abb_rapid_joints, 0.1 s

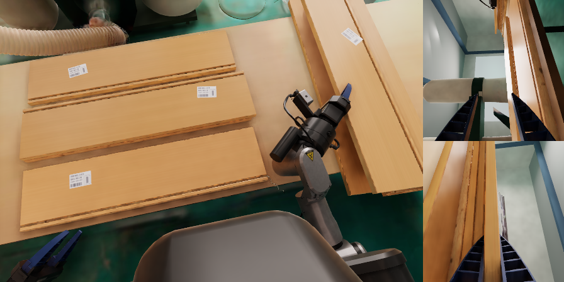R joints -2 -16 3 -116 60 64 -109, 430 -478 93, 66 -75 -7, 0 -9 100, 18. L joints 52 40 28 -110 -23 -72 116, 190 304 107, 69 -72 0, 0 0 -100, 53. Camera 134 -17 705, 34 -7 -94, -20 -98 0
T_ROB_R: MoveAbsJ [-2.1,-16.4,2.8,-116.2,59.9,63.7,-108.8], vmax, fine, tool0;
T_ROB_R: g_MoveTo 17.9;
T_ROB_L: MoveAbsJ [52.3,39.6,27.6,-110.5,-22.8,-72.0,115.6], vmax, fine, tool0;
T_ROB_L: g_MoveTo 52.7;

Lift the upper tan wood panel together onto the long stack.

T_ROB_R: MoveAbsJ [-2.5,-18.6,3.9,-114.1,61.5,65.0,-106.5], vmax, fine, tool0;
T_ROB_R: g_MoveTo 0.0;
T_ROB_L: MoveAbsJ [52.3,39.7,27.5,-110.5,-22.7,-71.9,115.7], vmax, fine, tool0;
T_ROB_L: g_MoveTo 55.2;
